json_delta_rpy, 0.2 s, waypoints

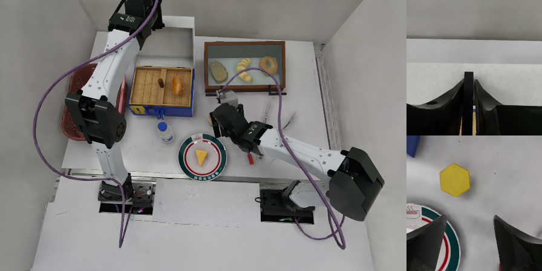R 270 -59 103, 67 19 -72, 32 -95 5, 65. L 582 209 295, 90 0 -44, 1 -100 0, 10. Camera -26 25 839, 31 0 -95, 5 -100 2

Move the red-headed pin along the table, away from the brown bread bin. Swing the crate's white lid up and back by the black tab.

{"right": {"position": {"x": 23.2, "y": 30.0, "z": 9.2}, "rotation": {"roll": 3.8, "pitch": -1.3, "yaw": 5.0}, "grip": 0.76}, "left": {"position": {"x": 0.9, "y": 2.1, "z": 8.7}, "rotation": {"roll": 0.0, "pitch": -1.5, "yaw": 0.5}, "grip": 0.04}}
